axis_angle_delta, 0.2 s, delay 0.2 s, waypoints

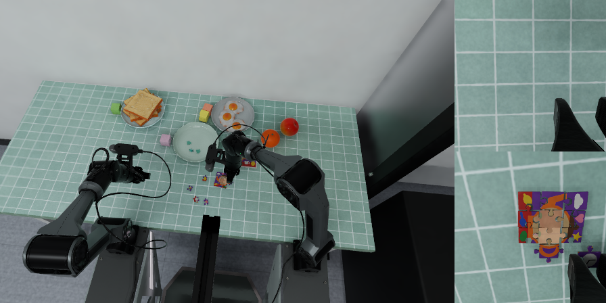R 262 -35 32, 0 0 -100, 99 -10 0, 18. L 194 300 81, 34 0 -94, -1 -100 0, 27. Camera -153 -37 979, 46 3 -89, 9 -100 2

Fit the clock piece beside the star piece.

right position: -0.1 0.0 -0.4; rotation: 0.68 -0.29 0.67 0.7; gripper: 1.6
left position: 0.0 0.0 0.0; rotation: -0.06 0.43 -0.90 0.5; gripper: 2.8
